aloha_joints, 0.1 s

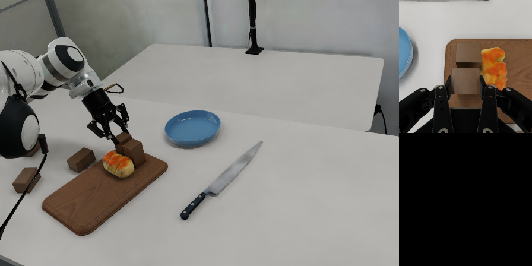R joints 15 41 15 -69 -37 84 132, 642 162 93, -9 -57 -82, -99 14 0, 46. Camera -18 -619 738, 67 49 -56, 51 -85 -12
[0.267, 0.716, 0.270, -1.201, -0.651, 1.472, 2.312, 0.52]

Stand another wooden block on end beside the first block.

[0.260, 0.708, 0.274, -1.233, -0.645, 1.489, 2.320, 0.06]
